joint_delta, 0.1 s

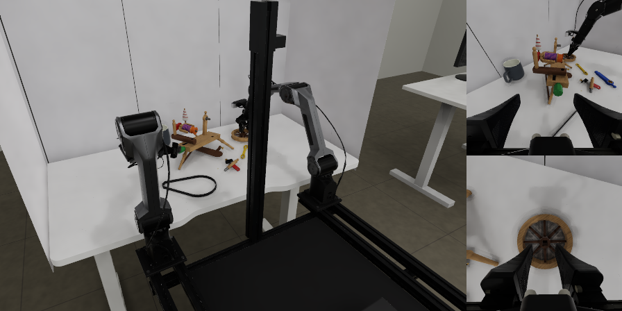R joints 4 122 -99 5 53 -15, 498 -263 52, 30 10 -95, 26 -97 -1, 39. L joints -3 79 -31 76 -42 -48, 331 166 139, 65 -64 -41, -71 -71 -1, 100. Camera -711 420 705, 77 -40 -50, -46 -89 0

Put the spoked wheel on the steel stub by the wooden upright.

R503509511496476508499
